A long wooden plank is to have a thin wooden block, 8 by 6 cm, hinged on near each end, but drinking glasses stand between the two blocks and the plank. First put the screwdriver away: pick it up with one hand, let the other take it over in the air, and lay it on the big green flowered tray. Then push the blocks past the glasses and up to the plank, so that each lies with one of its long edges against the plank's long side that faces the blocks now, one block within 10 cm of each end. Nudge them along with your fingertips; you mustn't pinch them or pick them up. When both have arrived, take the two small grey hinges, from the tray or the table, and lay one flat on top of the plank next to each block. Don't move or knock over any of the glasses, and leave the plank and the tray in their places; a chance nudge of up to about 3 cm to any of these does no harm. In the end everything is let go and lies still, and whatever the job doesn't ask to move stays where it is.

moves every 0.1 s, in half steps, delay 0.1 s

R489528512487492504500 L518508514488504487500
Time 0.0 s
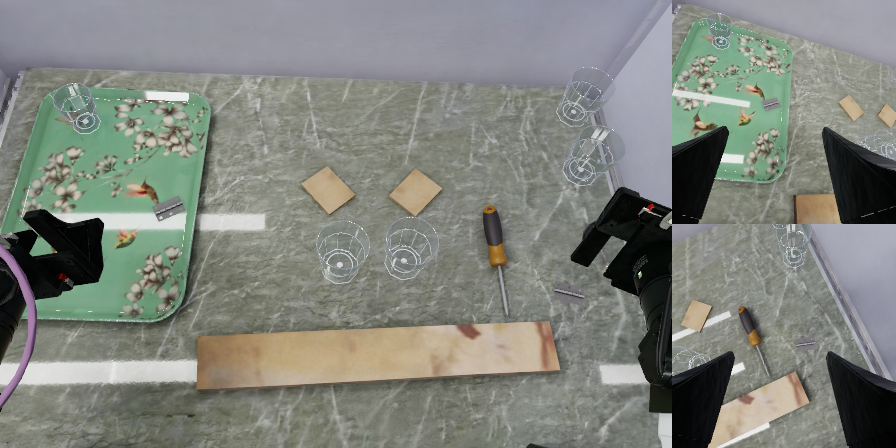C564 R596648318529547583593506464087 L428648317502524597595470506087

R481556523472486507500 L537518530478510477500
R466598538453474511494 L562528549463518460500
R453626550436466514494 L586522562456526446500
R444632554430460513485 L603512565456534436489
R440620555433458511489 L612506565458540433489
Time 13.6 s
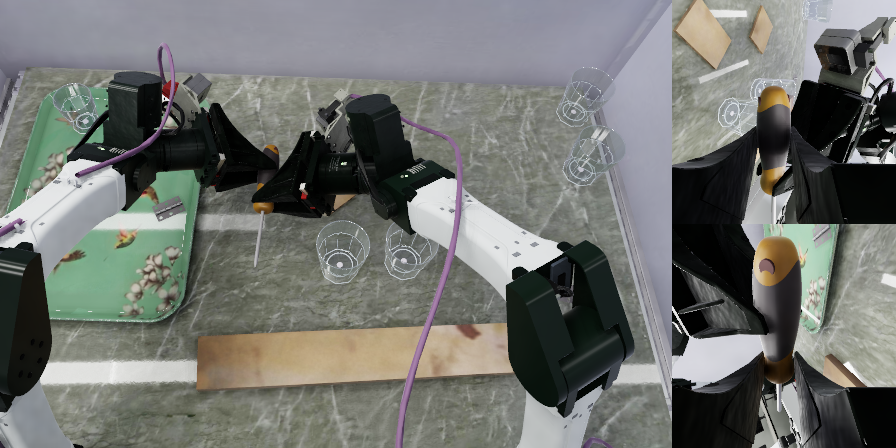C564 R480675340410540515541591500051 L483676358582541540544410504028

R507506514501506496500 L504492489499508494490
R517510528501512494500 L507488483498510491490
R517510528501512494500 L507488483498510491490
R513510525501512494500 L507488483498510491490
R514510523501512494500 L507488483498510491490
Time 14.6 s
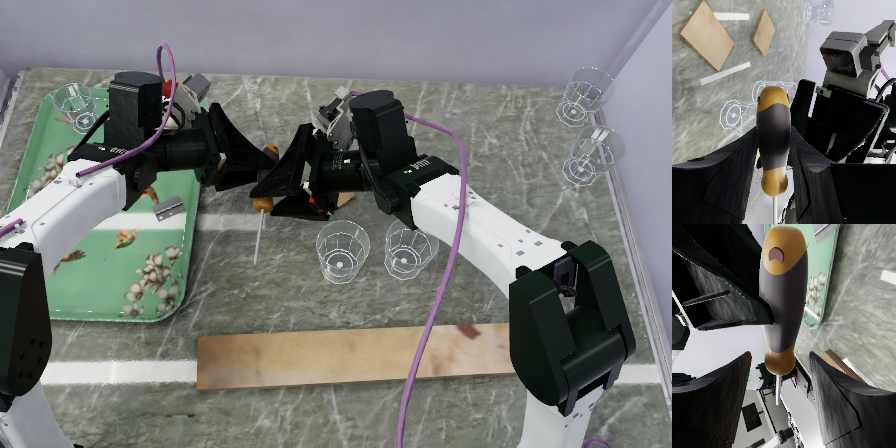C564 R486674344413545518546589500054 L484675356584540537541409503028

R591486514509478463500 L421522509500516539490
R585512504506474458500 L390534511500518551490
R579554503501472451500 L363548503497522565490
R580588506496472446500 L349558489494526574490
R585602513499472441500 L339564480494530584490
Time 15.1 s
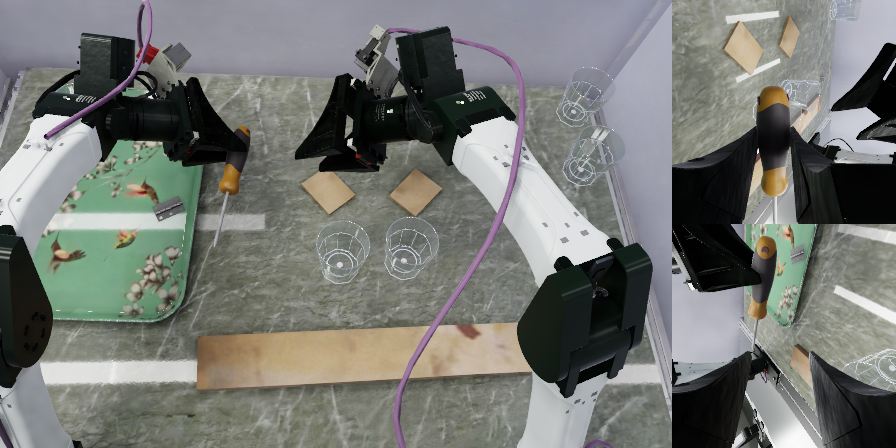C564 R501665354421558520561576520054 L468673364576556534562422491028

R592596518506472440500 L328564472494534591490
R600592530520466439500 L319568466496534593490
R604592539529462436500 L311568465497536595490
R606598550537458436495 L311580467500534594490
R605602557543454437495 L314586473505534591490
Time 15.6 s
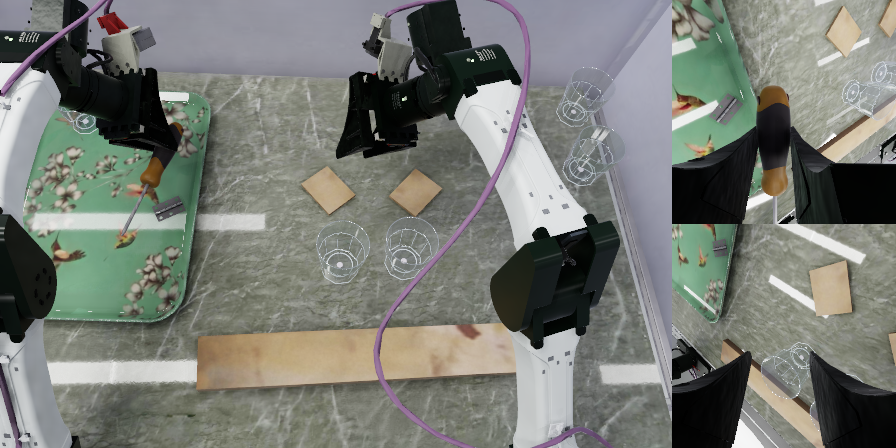C564 R517676366441577523577546544053 L440679366547583530588460474028

R597600558544454443500 L335612480505530580490
R586590560547454450500 L352636483506528571490
R565580552540462463500 L390626490508520555490
R547566540532468472500 L420598505514516542490
R528530532528476483500 L446554518519510530490
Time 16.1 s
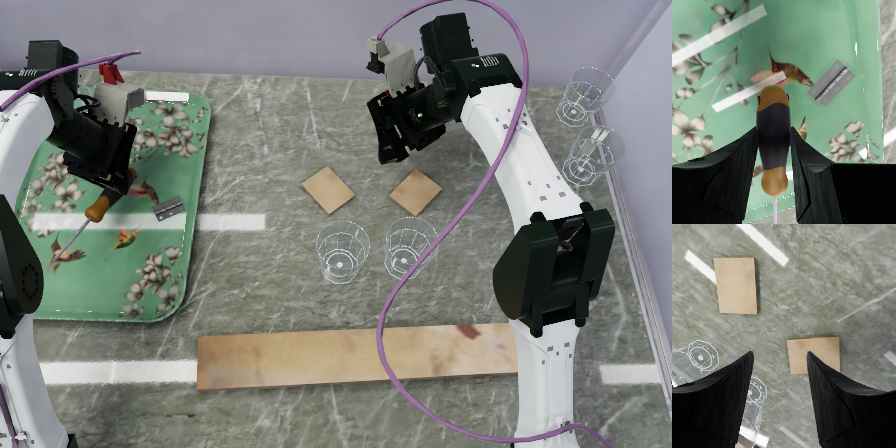C564 R533692375457585530572511569049 L419706361522595523591488461028

R513502527524482491500 L460536519516506522490
R506494513517488495500 L467520510511502516490
R502492502509494498500 L471516500505500515490
R501494494 L473514493501500515490
R500494492 L474514487499500514490
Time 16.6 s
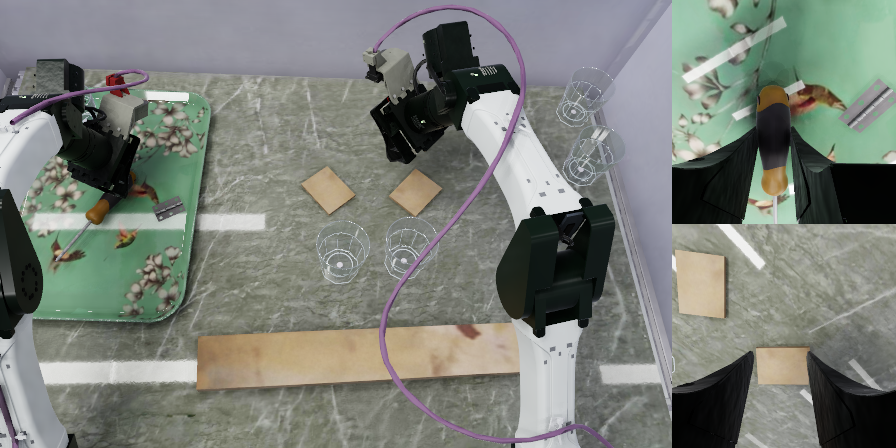C564 R535694380459584536566500575049 L418711366519593531591495458028

R500494490 L475512483495500513490
R500494488 L476512479495500513490
R498496487 L476512479493500513490
R498496489 L476512477494498511490
R497498495 L476512477494498511490
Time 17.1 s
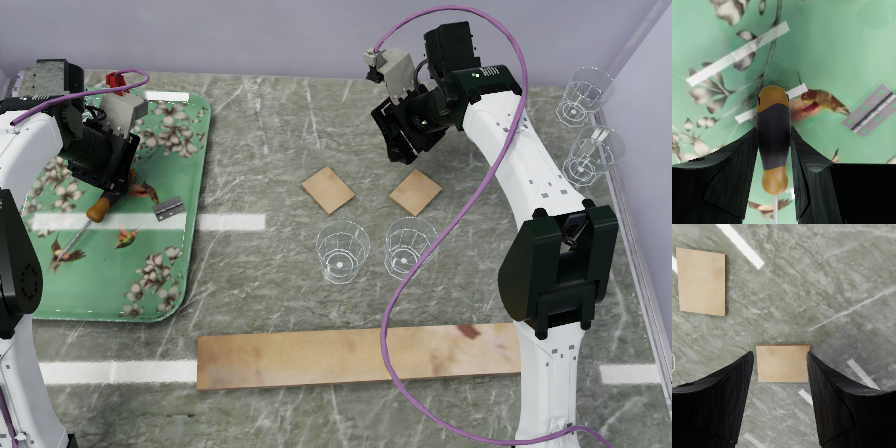C564 R535692379459584536566500575049 L417712367519593533590497458028

R498502498 L476512477492498511490
R498506498 L480512478492498511524
R496506497 L482510478490498508524
R498504498 L486510479491498506523
R496502499 L497498493
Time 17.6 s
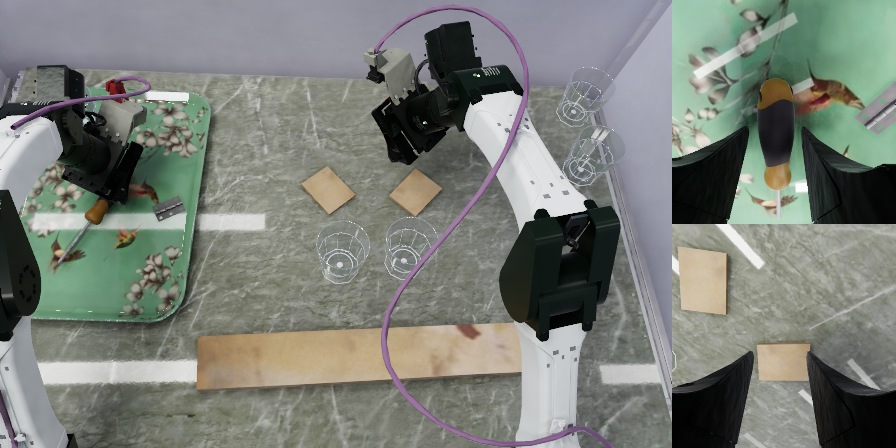C564 R535692379459584536566500575049 L414713364514594531591501458050

R498502500 L505496497
L505496497
L505496497
L504496499
L504496501
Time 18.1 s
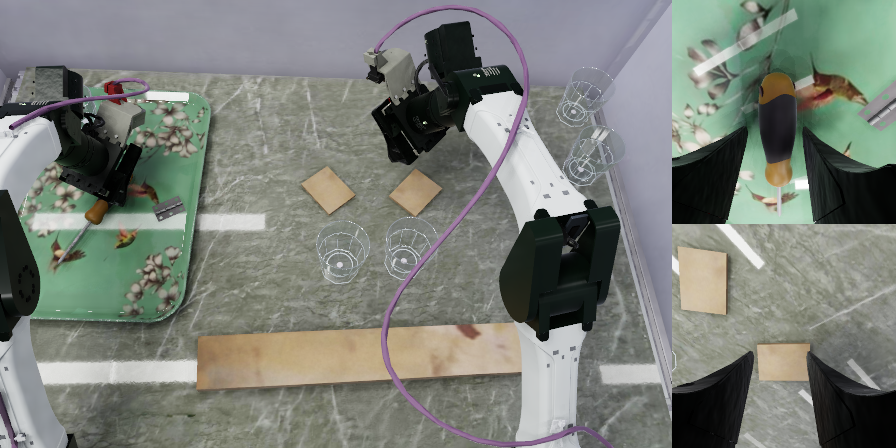C564 R535692379459584536566500575049 L414714363513595529591500458050

L503496505
L505496507
L505496507
L505496507
L504496509
L502496509
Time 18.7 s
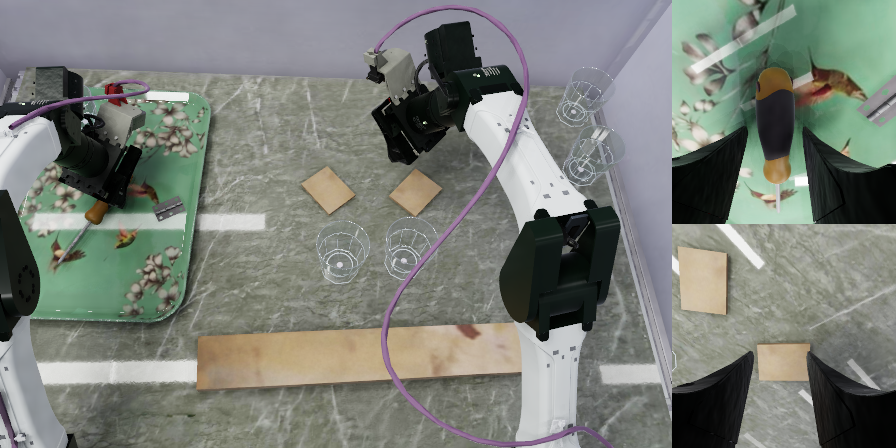C564 R535692379459583536566500575049 L414713362513595528591500458050

L504496511
L504496513
L502496511
L502498511
L503500507
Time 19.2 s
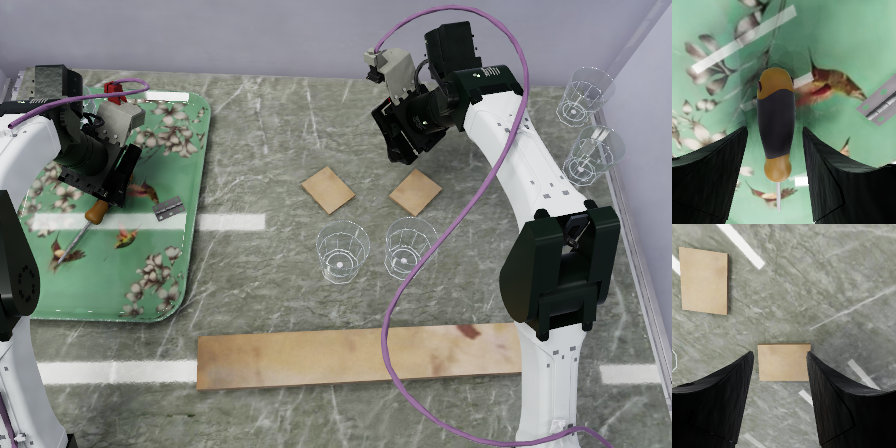C564 R535692379458583536566500575049 L414713363513595528591500458050

L503502507
L503502507
L501502504
hold
hold
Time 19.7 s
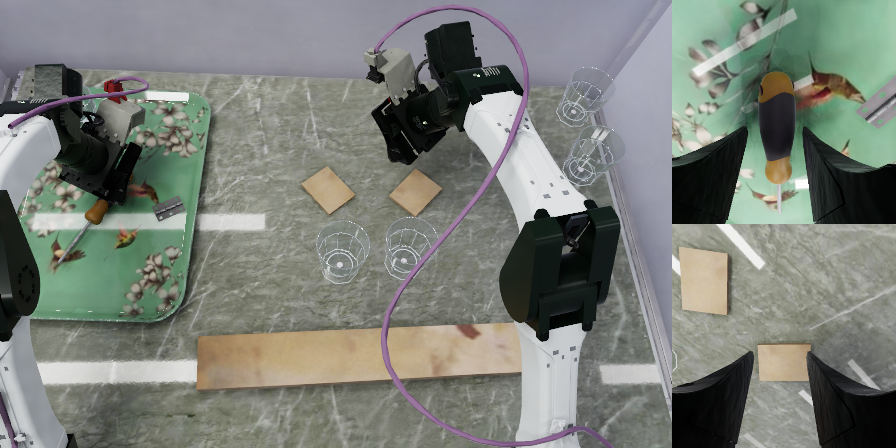C564 R535692379458583536566501575049 L414713364514595530591500458050

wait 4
R500504498
R500504498
R500504498
R501534496 L503470496
R503562495 L507440495
R505598495 L529396485505498497500
R505608497 L549364477509498496500
R500582508507500504500 L586358456516496493500
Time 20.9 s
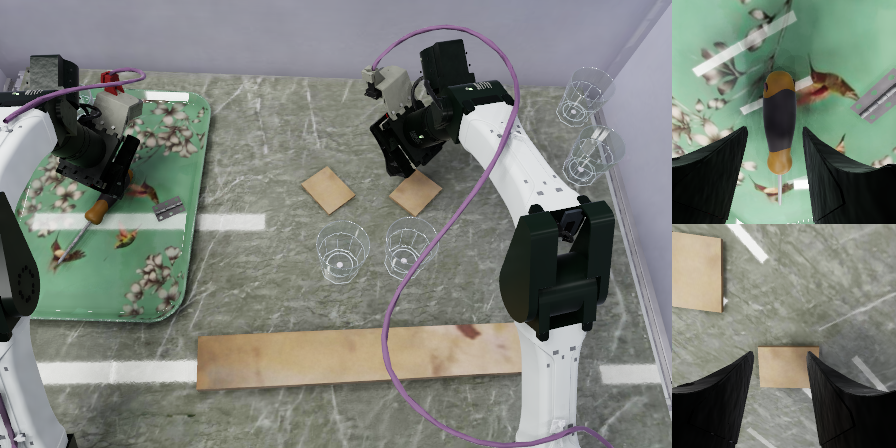C564 R536705376459586532566504575049 L415706363514594530592499460050

R498564518511500504500 L619358446524496491500
R498546518511500504500 L647388435529496487500
R501540515508500502500 L652426430529494485500
R502536509 L647454439531488486500
R503534505 L640464450533484488500
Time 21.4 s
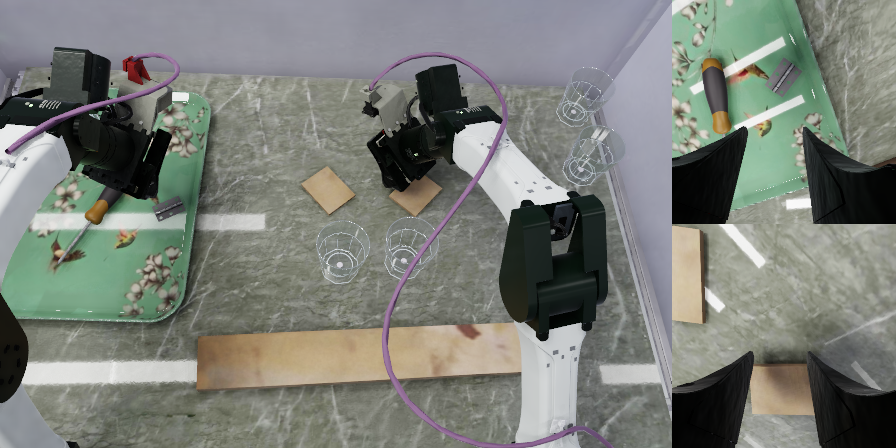C564 R535711378458583536566501575049 L441687351521588543591498459050

R504532499 L619460466534482490500
R505528497 L600452479534482492500
R507526495 L565452492530482494500
R507524495 L539460498523484496500
R505524493 L518470502519486498500
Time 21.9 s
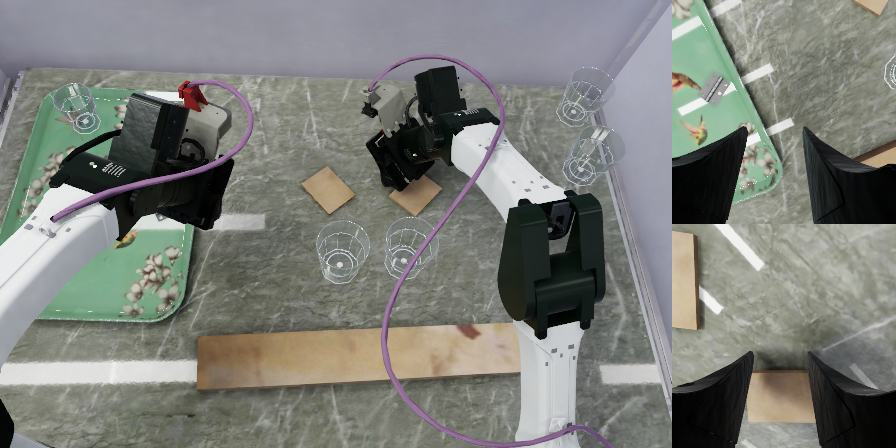C564 R535712379458583537566500575049 L462681344525579555592497462050

R507524493 L508478500514488501500
R505522493 L502482498512492502500
R504514499 L500484500510494502500
R504510499 L498484500510496502500
R505510495 L496486499510496502500
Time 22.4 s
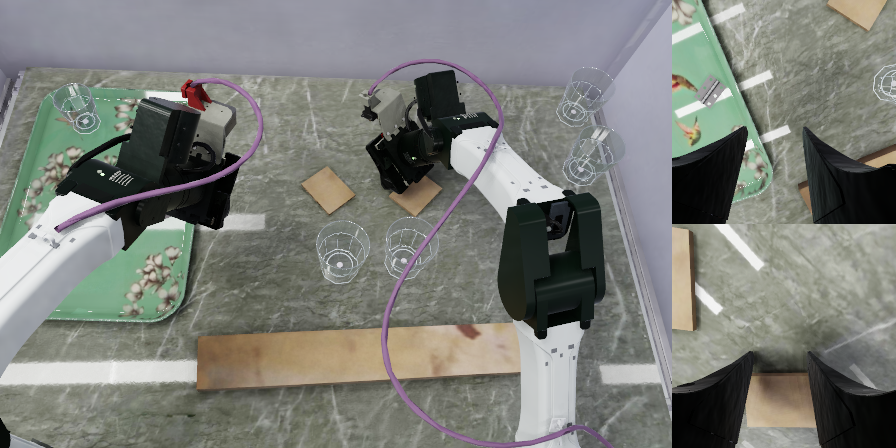C564 R535714378458583537566500575049 L464680344524578558594497465050

R505510495 L496486499509496504500
R505510493 L496486499509498504500
R505510493 L498486502507498504500
R505510493 L500490502506498501500
R504510493
